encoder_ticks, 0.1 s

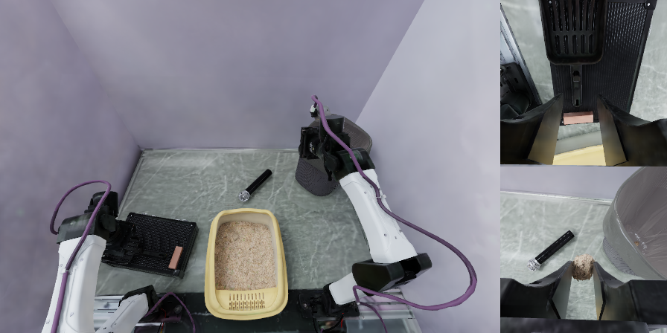R joints 13 93 108 -45 6 3, 439 -222 360, 87 9 -49, 10 -99 0, 29. L joints 16 61 63 -77 -19 -64, 173 380 186, 16 38 -91, 98 -17 10, 45. Camera -50 -2 858, 63 -4 -78, -3 -100 3
2196,3108,3282,1535,2119,2087,29,2225,2742,2770,1173,1832,1325,45

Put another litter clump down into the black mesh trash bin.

2136,3161,3380,1516,2079,2065,0,2225,2742,2770,1173,1832,1325,45
